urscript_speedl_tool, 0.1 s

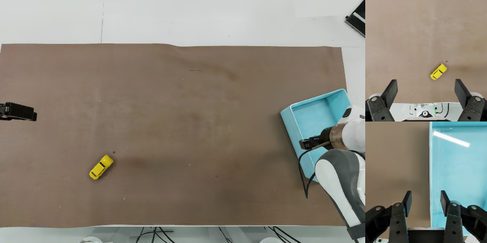R 457 707 36, 6 100 1, 96 -6 28, 51. L -407 493 82, 0 100 1, 100 0 1, 87. Camera 867, 1 99 15, 100 -1 0

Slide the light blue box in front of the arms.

speedl(in_tool([-0.003, -0.001, 0.044, -0.01, -0.01, -0.03]), a=5) # right
rq_move(110) # right
speedl(in_tool([0.000, 0.000, 0.000, 0.00, 0.00, 0.00]), a=5) # left
rq_move(1) # left
